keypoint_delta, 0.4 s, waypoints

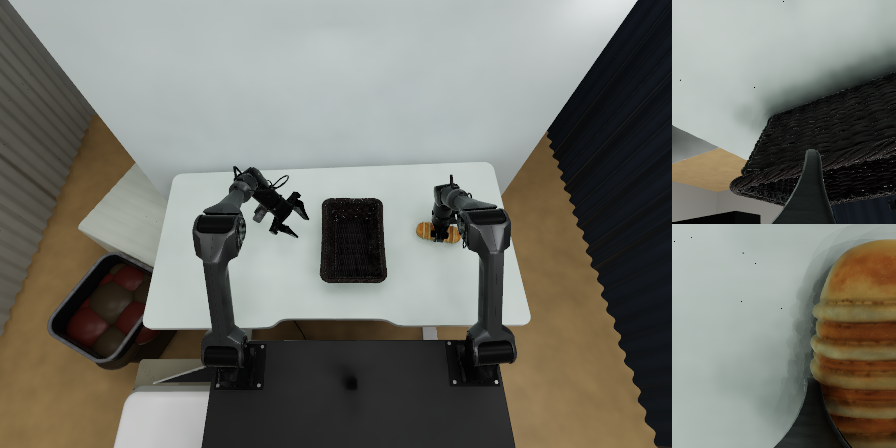R 328 1124 574, 7 100 -2, -17 -1 -99, 56. L -128 1009 538, 53 83 -20, 46 -8 88, 60. Camera 1144, -1 88 47, 100 1 0

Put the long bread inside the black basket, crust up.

R494433496483500496518498505 L506489490491505492464521525
